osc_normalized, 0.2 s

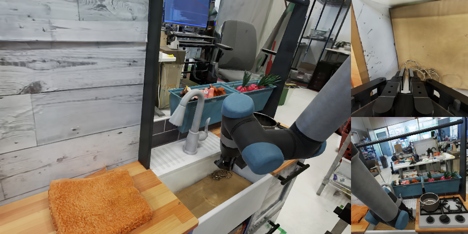R 663 -160 65, 15 -40 -90, 4 91 -40, 8. Camera 321 395 509, 70 -58 -43, -58 -80 14

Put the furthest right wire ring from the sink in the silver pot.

[-0.001, -0.020, -0.031, -0.030, -0.145, -0.155, 0.96]
